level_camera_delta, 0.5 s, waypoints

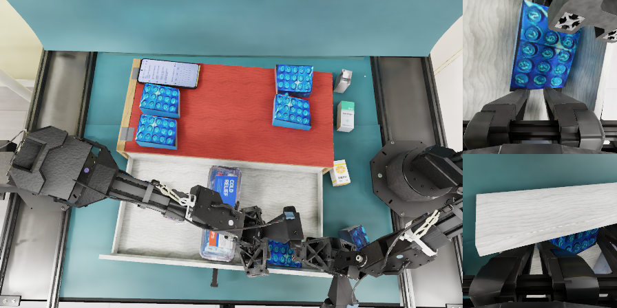R 186 777 -20, -36 93 10, -93 -37 4, 0. L 82 778 -20, 36 90 -23, 6 -27 -96, 17. Camera 806, 1 96 28, 100 -1 0

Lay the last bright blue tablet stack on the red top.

R493445509500501517500 L504442509500500481501
